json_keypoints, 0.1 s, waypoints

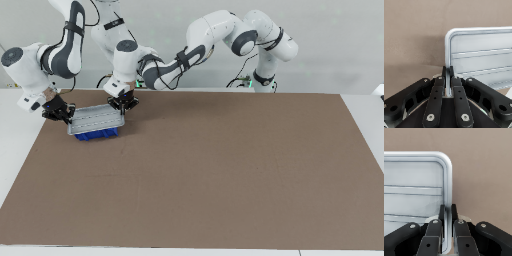R 445 -551 131, -5 5 -100, 28 -96 -6, 10. L 380 -332 119, 4 -28 -96, 26 -93 28, 9. Camera 1034 -24 881, -60 1 -80, 0 100 1
{"right": {"points": [451.4, -557.3, 250.6, 441.0, -536.9, 131.8, 449.3, -565.7, 129.9]}, "left": {"points": [375.5, -298.7, 234.0, 384.0, -345.2, 122.8, 376.5, -318.4, 114.8]}}

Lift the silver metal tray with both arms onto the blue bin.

{"right": {"points": [437.6, -573.5, 251.9, 431.3, -555.2, 133.1, 437.0, -574.3, 131.5]}, "left": {"points": [358.3, -314.0, 239.2, 370.9, -355.8, 127.0, 365.5, -337.4, 121.4]}}
